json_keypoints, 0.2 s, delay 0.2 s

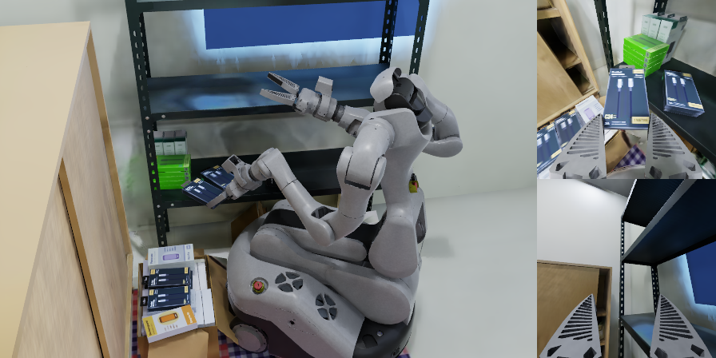R 415 -130 914, 92 18 34, 19 -98 0, 119. L 569 -27 475, 68 -14 -72, -20 -98 0, 88. Camera -219 1467 1710, 30 -77 -56, -93 -37 0
{"right": {"points": [304.5, -151.4, 873.6, 402.3, -61.9, 913.9, 428.5, -198.0, 914.1]}, "left": {"points": [487.5, -9.8, 560.6, 558.3, -80.0, 474.6, 580.3, 26.2, 474.4]}}

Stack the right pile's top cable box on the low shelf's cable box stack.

{"right": {"points": [304.5, -151.4, 873.6, 402.3, -61.5, 913.8, 428.7, -198.4, 914.0]}, "left": {"points": [484.4, -42.3, 568.2, 550.3, -108.2, 482.1, 577.2, -30.3, 482.5]}}
